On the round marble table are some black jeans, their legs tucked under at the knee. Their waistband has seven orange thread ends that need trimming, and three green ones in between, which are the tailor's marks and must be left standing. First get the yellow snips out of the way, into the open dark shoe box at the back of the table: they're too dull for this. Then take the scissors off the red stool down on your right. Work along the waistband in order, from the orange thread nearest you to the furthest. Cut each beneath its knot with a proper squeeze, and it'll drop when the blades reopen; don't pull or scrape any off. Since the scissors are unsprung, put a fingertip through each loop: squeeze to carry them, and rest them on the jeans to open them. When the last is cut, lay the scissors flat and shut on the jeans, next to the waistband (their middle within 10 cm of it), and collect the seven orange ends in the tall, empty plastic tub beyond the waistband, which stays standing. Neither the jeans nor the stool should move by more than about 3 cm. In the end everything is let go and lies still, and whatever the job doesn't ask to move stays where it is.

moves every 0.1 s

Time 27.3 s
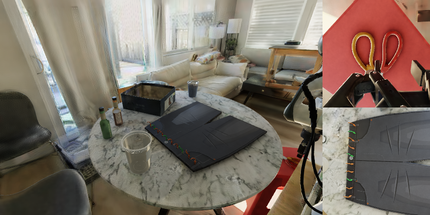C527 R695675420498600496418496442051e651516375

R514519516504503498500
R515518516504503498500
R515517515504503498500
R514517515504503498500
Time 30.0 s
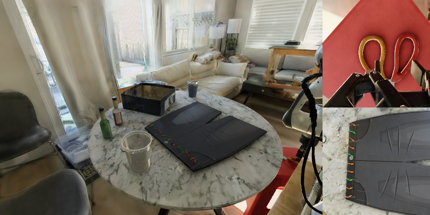C527 R698686422500600499417499444051e655527377

R505531499
R505525503
R504521506
R504518507
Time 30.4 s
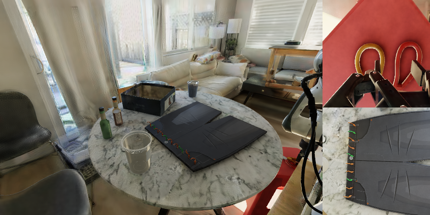C527 R699692420500600499418499443051e656532377

R503517507
R503517506
R503516505
R503514505
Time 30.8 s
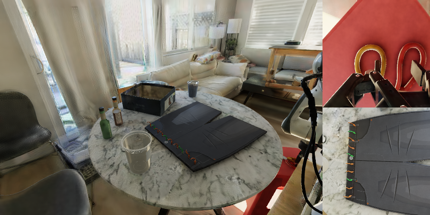C527 R699695421500600499418499443051e657535378

R503513505
R502513505
R502511505
R502509505
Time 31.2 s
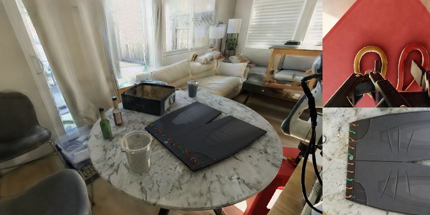C527 R699697421500600499418499443051e657536378

R502508505
R502507505
R502506504
R502505502
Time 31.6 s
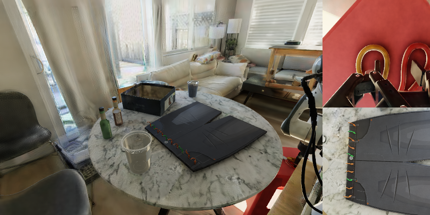C527 R700697422500600500418499442051e657537377

R501504501
R500504500
R499504499
R499504499
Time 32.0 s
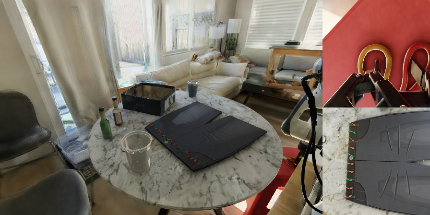C527 R700697422500600500419500442051e658537377

R499504499
R499504499
R499504499
R499504499
R499504499
R499500499
R499496499
R499496499
R499496499
R499496499
R499496499
R499496499500501500460
R499496499500501500460
R498496498499501500460
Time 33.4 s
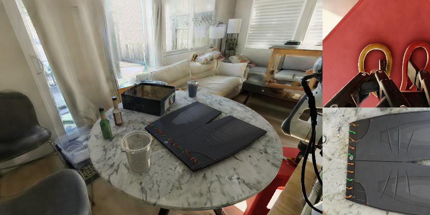C527 R700697423500600500418500442033e658537377

R498498498499500500462
R498497497499500500472
R497494496499500500479
R497494496499500500479
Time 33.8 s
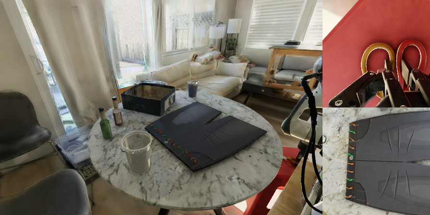C527 R700697423500600500418500443021e658537377

R497494496499500500479
R498494496
R497494496
R498494496
R498494497
R499494499
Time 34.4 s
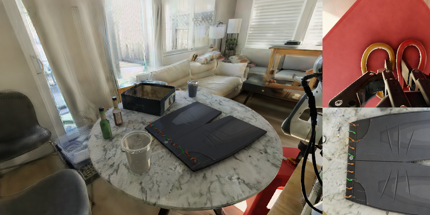C527 R699696421499600499418499443021e658536377

R500495501
R501497501
hold
R502501500
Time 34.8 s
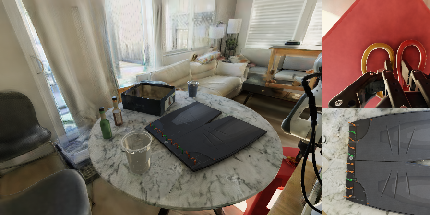C527 R699695422500600499418499443021e657535377

R502502499
R502502500
R501502500
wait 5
R500495500
R500487500
R500465501
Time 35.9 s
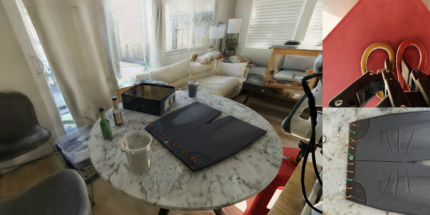C527 R700694422500600499418500443021e657533377

R500442500
R498423499
R495412496
R491409493
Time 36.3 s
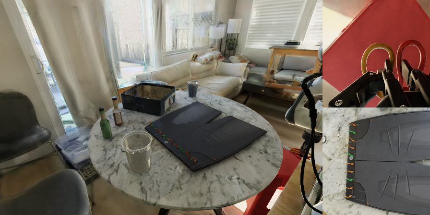C527 R702676424502600501418502443021e654520375

R489409490499500503490
R489411488498500503490
R489413488
R490414488
